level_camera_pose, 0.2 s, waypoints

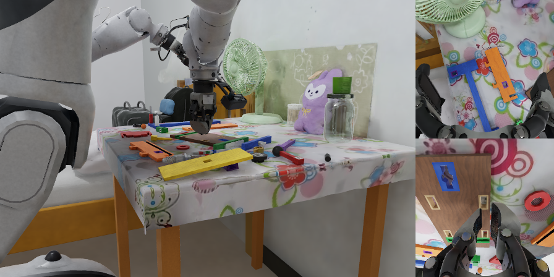R -12 170 925, 0 100 0, -69 0 -72, 11. L -38 -32 1243, 82 57 12, 15 -1 -99, 121. Camera 207, 0 20 98, 100 0 0
R497543481500600500431500428011 L491492561582557512515499401121

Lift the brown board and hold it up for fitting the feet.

R496543481500600500431500428011
